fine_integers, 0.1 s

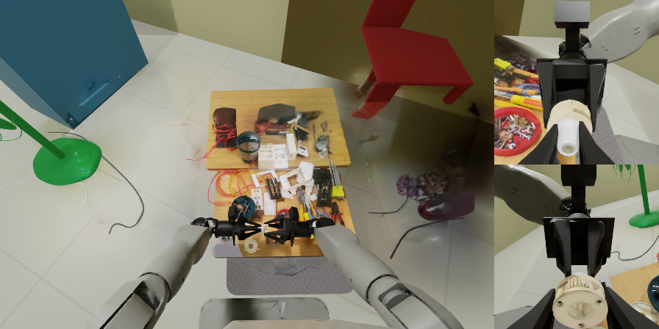R 402 -11 165, 1 100 0, 94 -1 -35, 40. L 405 22 171, 0 -100 0, -94 0 34, 17. Base. Camera 158 59 1059, 50 0 -86, -1 -100 -1
40172,-1130,16502,-13613,-9397,-9526,4030,40479,2198,17076,13508,-9459,9460,1717,0,0,0

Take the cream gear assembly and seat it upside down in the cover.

39887,-1025,16339,-13599,-9401,-9466,3423,40318,2305,16791,13531,-9453,9480,483,0,0,0
